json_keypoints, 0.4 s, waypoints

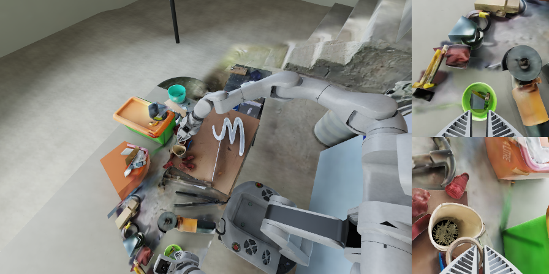R 713 -67 146, 41 25 -88, 91 -8 40, 5. L 410 420 223, 35 4 -94, 11 -99 0, 17. Camera 338 315 1007, 25 -46 -85, -88 -47 0
{"right": {"points": [664.4, -96.6, 251.1, 701.8, -66.0, 140.5, 724.9, -68.1, 150.6]}, "left": {"points": [368.1, 415.6, 335.3, 412.4, 401.2, 223.1, 408.2, 438.4, 223.0]}}

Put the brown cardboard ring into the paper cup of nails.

{"right": {"points": [666.2, -85.7, 251.4, 705.4, -55.3, 141.6, 724.0, -55.9, 150.0]}, "left": {"points": [364.3, 414.4, 332.1, 407.1, 399.5, 219.3, 402.8, 437.8, 219.2]}}
